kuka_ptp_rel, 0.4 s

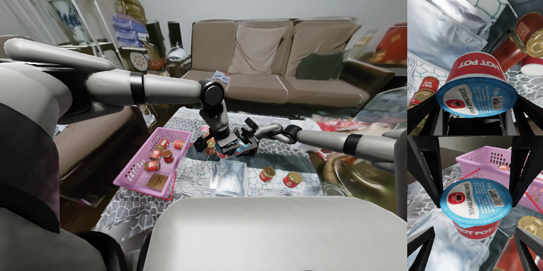R joints -41 60 -61 -98 45 -25 -75, 388 -67 128, -37 89 -26, 93 38 0, 89. L joints -80 36 -77 -117 -92 -61 -11, 375 -30 152, 13 -27 -95, 92 38 2, 80. Torso joints 240. Base. Camera 67 55 516, 71 1 -70, 0 -100 -2

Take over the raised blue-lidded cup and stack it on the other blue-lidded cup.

R: PTP_REL {A1 0.00, A2 -2.27, A3 -2.32, A4 -2.73, A5 -3.21, A6 1.80, A7 5.43}
R: GRIP(89.6)
L: GRIP(39.6)
